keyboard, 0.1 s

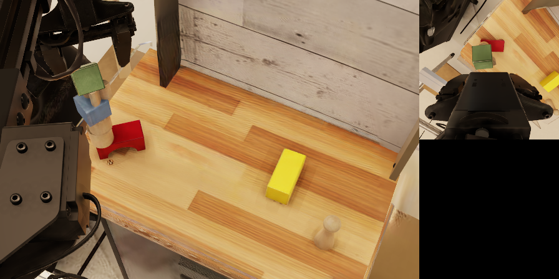R -120 428 364, 1 100 -4, 95 0 30, 50. Camera 626, 0 85 53, 100 0 0

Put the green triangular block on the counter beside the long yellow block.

> a1 w1 q1
